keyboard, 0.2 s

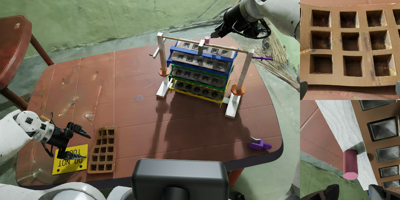R 166 528 637, -45 79 41, -67 0 -74, 29. L -390 795 329, 57 82 -6, -9 0 -100, 82. Camera 851, -12 82 56, 99 14 0

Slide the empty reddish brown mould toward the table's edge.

L> f4
